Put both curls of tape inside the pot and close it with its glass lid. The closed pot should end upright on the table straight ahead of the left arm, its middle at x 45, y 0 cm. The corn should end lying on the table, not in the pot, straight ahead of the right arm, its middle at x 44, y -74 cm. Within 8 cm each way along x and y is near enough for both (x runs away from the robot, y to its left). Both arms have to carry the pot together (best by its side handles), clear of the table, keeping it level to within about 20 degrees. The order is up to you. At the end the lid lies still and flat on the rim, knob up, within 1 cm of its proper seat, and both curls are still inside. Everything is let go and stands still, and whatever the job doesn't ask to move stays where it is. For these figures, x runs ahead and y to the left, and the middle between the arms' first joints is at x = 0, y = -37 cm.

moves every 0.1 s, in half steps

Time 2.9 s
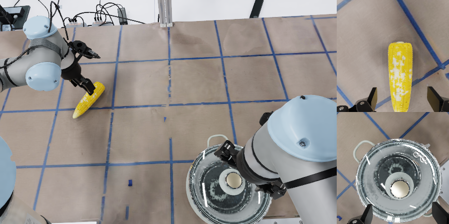C564 R535637273500600500577500436088 L407681363500600500585500447077

R506586500 L502570494500502500500
R506602500 L501586496
R504610500 L501594496
R503594499 L501580498
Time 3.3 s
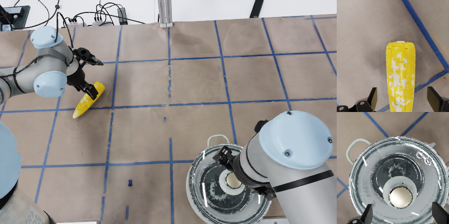C564 R535648273500600500577500436088 L407691362500600500585500447077

R502578501 L501566498
R502552501 L500544500
R502532501 L500526500
R502518501 L500514500
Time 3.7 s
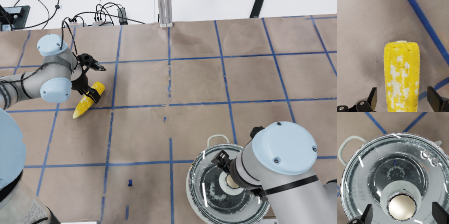C564 R535656273500600500577500436088 L407697362500600500584500446077

R500508500 L500506500
R499504502
hold
hold
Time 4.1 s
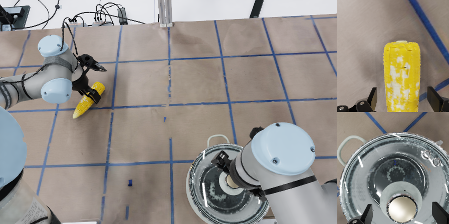C564 R535656273500600500577500436088 L407697362500600500584500446077

hold
hold
hold
R500498500500500500460 L500500500500500500460
R500498500500500500460 L500500500500500500460
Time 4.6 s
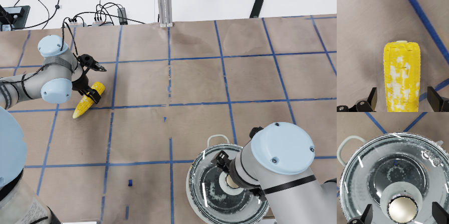C564 R535657273500600500577500436088 L407697362500600500584500446077

R500498500500500500460 L500500500500500500460
hold
R500498500500500500460 L500500500500500500460
R500498500500500500460 L500500500500500500460
